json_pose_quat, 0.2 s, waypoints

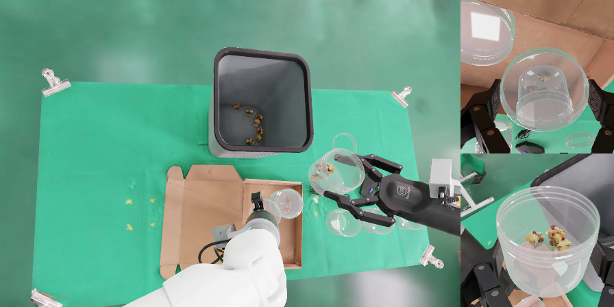R 497 -112 348, 39 83 -39, 83 -50 -23, 80. L 418 -58 87, 12 -35 -93, 98 21 4, 83. Camera 459 197 850, 16 -22 -96, -6 -98 21
{"right": {"position": [0.497, -0.112, 0.348], "rotation": [0.353, -0.755, -0.353, -0.424], "gripper": 0.080}, "left": {"position": [0.418, -0.058, 0.087], "rotation": [0.161, 0.619, 0.762, -0.101], "gripper": 0.083}}

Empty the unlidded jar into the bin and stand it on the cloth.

{"right": {"position": [0.520, -0.091, 0.365], "rotation": [0.367, -0.756, -0.315, -0.442], "gripper": 0.062}, "left": {"position": [0.418, -0.057, 0.070], "rotation": [0.159, 0.619, 0.762, -0.101], "gripper": 0.066}}
